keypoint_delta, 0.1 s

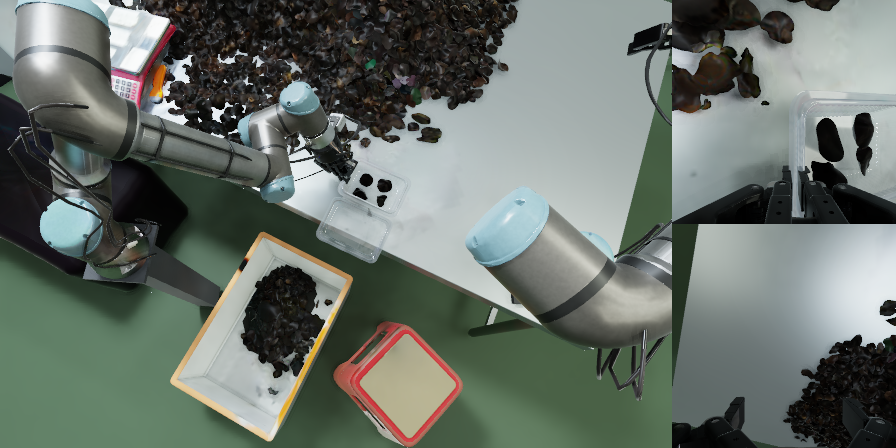R 628 587 569, 2 88 47, -100 -1 5, 87. L 34 967 478, 36 92 -18, 82 -40 -40, 9. Camera 1009, 1 94 33, 100 -1 0

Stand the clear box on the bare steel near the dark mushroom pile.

R500500500504500500495500500 L498509500493504503508497496
